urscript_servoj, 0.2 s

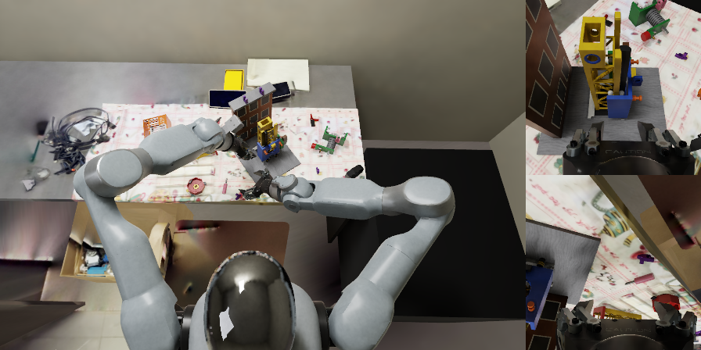R joints 37 49 -89 113 -82 16 -21, 496 31 107, 46 55 -70, -77 64 0, 86. L joints -57 -71 113 -80 -109 22 18, 614 14 125, 27 -44 -86, -85 -53 0, 48. Camera -1 -19 1221, 43 -1 -90, -2 -100 0
servoj([0.6494, 0.8535, -1.5600, 1.9702, -1.4243, 0.2845, -0.3728]) # right
rq_move(38) # right
servoj([-0.9925, -1.2443, 1.9755, -1.3948, -1.9012, 0.3808, 0.3059]) # left
rq_move(133) # left

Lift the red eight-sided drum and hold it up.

servoj([0.6299, 0.9224, -1.5535, 1.9440, -1.4389, 0.2798, -0.3583]) # right
rq_move(35) # right
servoj([-0.9972, -1.2504, 1.9844, -1.3949, -1.9057, 0.3766, 0.3074]) # left
